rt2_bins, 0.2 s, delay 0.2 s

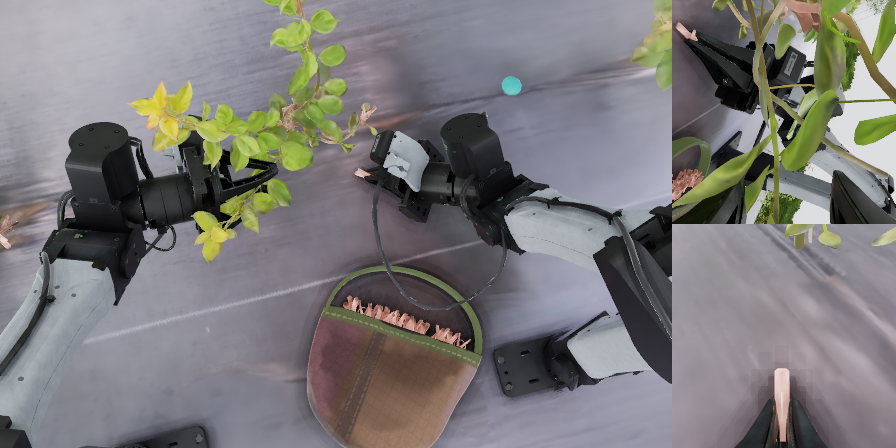R 320 -109 12, 41 70 -58, 85 -53 -4, 7. L 311 41 163, 2 -97 -25, 34 -23 91, 44. Camera 135 -2 828, 16 -4 -99, -24 -97 0

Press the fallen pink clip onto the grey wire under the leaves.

0 129 119 129 118 138 101 250 128 128 128 128 128 128 142
